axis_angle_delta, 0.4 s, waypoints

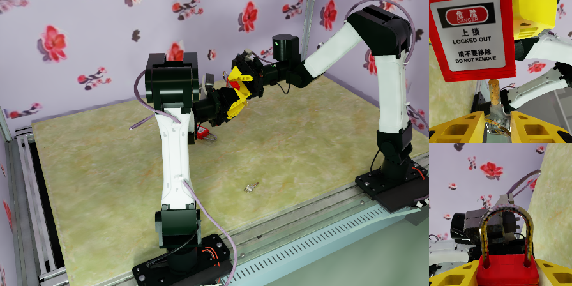R 355 -9 197, 6 100 -6, 23 -7 -97, 38. L 281 6 183, -8 -100 3, -33 5 94, 20. Camera -492 481 693, 72 -37 -58, -46 -89 0

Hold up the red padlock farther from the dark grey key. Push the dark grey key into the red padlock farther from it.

right rotation: -0.43 0.45 -0.78 0.8; gripper: 0.0
left position: 0.2 0.1 -0.4; rotation: 0.40 0.45 0.80 1.2; gripper: 0.0
